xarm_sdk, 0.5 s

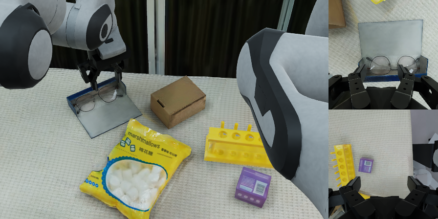R 337 -258 322, 0 0 -100, -100 2 0, 85. L 660 197 83, 0 0 -100, -63 78 0, 58. Camera -177 -109 973, 65 11 -75, 17 -98 0
right.set_servo_cartesian([336.7, -258.3, 321.7, 180.0, 0.0, -91.3])
right.set_gripper_position(849)
left.set_servo_cartesian([659.6, 197.1, 82.9, -179.8, -0.2, -141.0])
left.set_gripper_position(580)

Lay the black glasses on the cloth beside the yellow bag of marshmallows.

left.set_servo_cartesian([664.9, 196.3, 67.0, -179.9, -0.2, -141.1])
